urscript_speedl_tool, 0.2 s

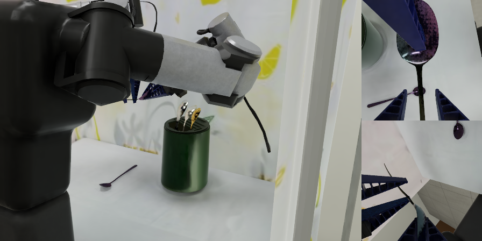R -98 314 1069, -79 60 13, 41 67 -62, 10. L -149 335 1101, 18 89 -43, -63 -23 -74, 35. Camera 634, 0 34 94, 100 0 0

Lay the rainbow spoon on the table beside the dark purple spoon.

speedl(in_tool([0.000, 0.000, 0.000, 0.00, 0.00, 0.00]), a=5) # right
rq_move(255) # right
speedl(in_tool([0.000, 0.000, 0.000, 0.00, 0.00, 0.00]), a=5) # left
rq_move(165) # left
